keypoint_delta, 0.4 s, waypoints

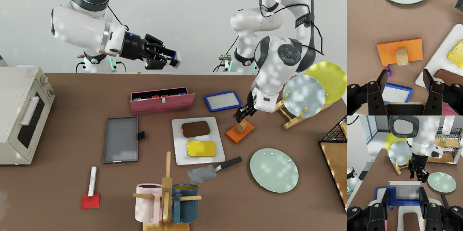R 10 502 593, 92 38 10, 10 0 -99, 41. L 306 778 570, -10 99 8, -84 -4 -54, 65. Camera 894, 2 81 59, 100 -3 0

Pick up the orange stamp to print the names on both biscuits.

R500500500504500460496500539 L494510508526506470520500493
